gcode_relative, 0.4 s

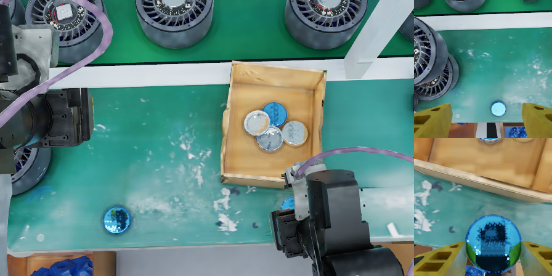R 149 -146 77, 41 9 -91, 17 -99 -2, 44. L 260 187 273, 40 1 -92, 0 -100 -1, 59. Camera 52 0 816, 30 -1 -96, -3 -100 0

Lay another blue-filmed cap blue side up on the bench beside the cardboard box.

T1 G91 G1 X-0.1 Y0.6 Z-35.9 A0.5 B-0.1 C-0.5 S32.1
T2 G91 G1 X-0.2 Y-0.1 Z0.2 A0.1 B0.0 C0.0 S59.6
